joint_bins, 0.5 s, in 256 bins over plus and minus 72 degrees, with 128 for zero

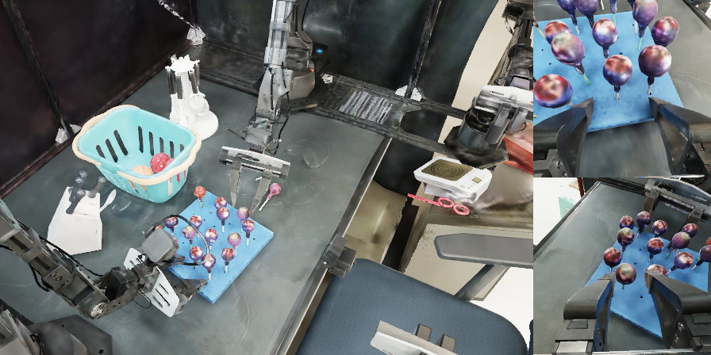R joints 15 16 38 4 -30 -12, -125 33 85, -21 89 -41, 94 29 15, 32. L joints -20 2 80 -3 -47 3, -90 189 24, -25 -79 -56, -95 31 -2, 63. Camera -426 516 782, 31 -60 -73, -89 -46 1

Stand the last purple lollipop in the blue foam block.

127 87 124 116 191 154 126 129 128 128 129 128 128 255
